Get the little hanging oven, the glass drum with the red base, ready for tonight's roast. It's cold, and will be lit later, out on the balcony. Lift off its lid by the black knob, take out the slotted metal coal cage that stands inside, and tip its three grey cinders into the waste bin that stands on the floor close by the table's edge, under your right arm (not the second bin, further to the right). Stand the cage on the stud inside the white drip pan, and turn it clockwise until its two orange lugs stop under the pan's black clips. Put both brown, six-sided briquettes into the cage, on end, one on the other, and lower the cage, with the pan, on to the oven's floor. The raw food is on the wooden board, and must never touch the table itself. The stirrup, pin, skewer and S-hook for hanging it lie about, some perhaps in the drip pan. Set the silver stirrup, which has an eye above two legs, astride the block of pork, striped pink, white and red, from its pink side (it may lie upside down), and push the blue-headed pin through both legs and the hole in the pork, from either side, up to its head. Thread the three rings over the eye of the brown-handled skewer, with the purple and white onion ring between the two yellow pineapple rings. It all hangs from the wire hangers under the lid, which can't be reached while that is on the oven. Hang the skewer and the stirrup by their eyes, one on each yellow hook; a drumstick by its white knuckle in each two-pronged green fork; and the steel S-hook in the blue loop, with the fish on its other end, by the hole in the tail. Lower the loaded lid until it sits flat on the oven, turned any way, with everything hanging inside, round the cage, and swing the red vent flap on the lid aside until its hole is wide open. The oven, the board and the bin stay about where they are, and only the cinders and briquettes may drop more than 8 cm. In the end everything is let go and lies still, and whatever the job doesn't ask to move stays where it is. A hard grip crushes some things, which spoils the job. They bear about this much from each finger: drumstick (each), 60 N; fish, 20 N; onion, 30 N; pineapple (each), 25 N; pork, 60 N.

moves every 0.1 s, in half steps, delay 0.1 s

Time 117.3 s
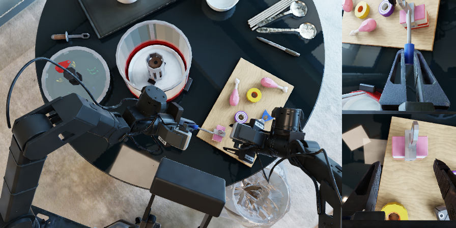C581 R540728273437574523534500594063 L515720279581559502470545416011

L491494516507500495490
L490492519507500495490
L493494515508500497490
L495496510
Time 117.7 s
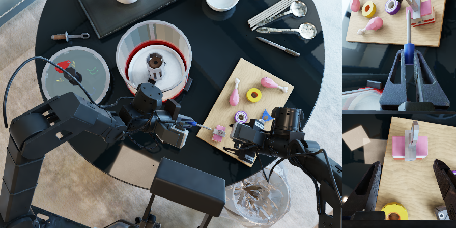C581 R540728273437574523534500594063 L514718281582556504470549418011

L496498506
L495500504
L498498505
L498498505
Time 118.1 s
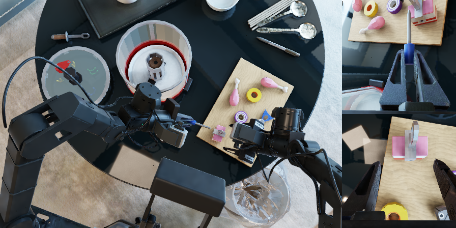C581 R540728273437574523534500594063 L514718282583556504470550418011

L499498503
hold
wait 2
R483518506 L500520500
R468536512 L502536499497498499490
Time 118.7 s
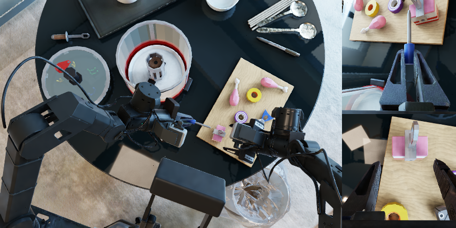C581 R539728273436574523534499594063 L514718282583555506472551419011

R470532507 L501534497
R482528502 L501544491
R488520507 L502538495
R491514505 L501530497
